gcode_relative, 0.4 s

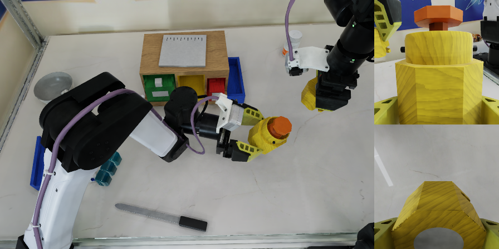R 328 -263 162, 7 3 -100, 96 -26 6, 64. L 246 -127 111, -28 -96 1, -96 28 -8, 64. Camera -41 14 619, 54 4 -84, -1 -100 -5

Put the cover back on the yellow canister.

T1 G91 G1 X-44.3 Y44.1 Z46.5 A6.0 B-5.3 C-0.9 S22.9
T2 G91 G1 X0.0 Y0.0 Z0.0 A0.0 B0.0 C0.0 S23.4
